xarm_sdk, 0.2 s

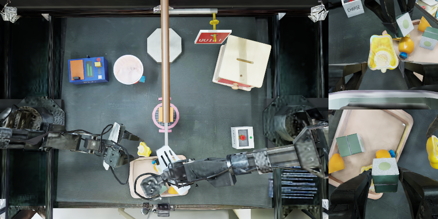R -151 3 88, -17 37 -91, 89 46 2, 37. L -85 86 84, -19 -82 -54, -95 30 -12, 48. Camera 19 -3 861, 4 0 -100, 0 -100 0
right.set_servo_cartesian([-151.0, 3.3, 88.0, 178.8, -24.2, 118.2])
right.set_gripper_position(524)
left.set_servo_cartesian([-85.0, 86.5, 84.0, -166.9, -56.6, -118.4])
left.set_gripper_position(681)

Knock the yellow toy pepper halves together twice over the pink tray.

right.set_servo_cartesian([-161.0, 37.1, 90.3, 178.8, -17.6, 120.2])
right.set_gripper_position(0)
left.set_servo_cartesian([-65.5, 83.2, 81.2, -166.0, -63.1, -115.0])
left.set_gripper_position(74)
